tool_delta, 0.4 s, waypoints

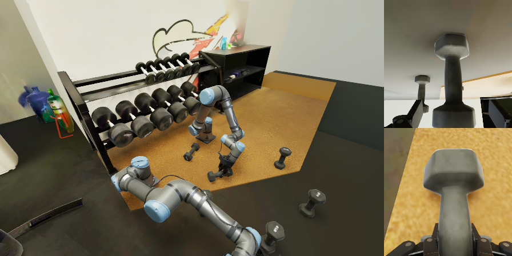R 225 1041 873, -47 87 -16, -33 0 94, 40. L 376 926 317, 51 50 70, -81 -1 59, 88. Camera 1029, 0 55 83, 100 0 0

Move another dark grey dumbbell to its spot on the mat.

R500500498500500500460 L500500500500500500499
